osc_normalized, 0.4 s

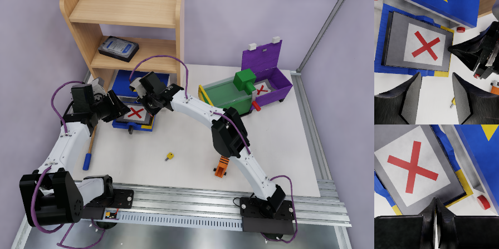R 366 190 93, 35 57 -75, 86 -52 1, 0. L 309 274 166, 77 -27 -58, 10 -84 53, 43. Camera -180 0 888, 52 2 -85, 6 -100 2

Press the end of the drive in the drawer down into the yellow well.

[0.000, 0.002, 0.000, 0.000, 0.000, 0.000, 1.00, -0.002, 0.139, 0.013, -0.463, -0.069, 0.013, 0.03]
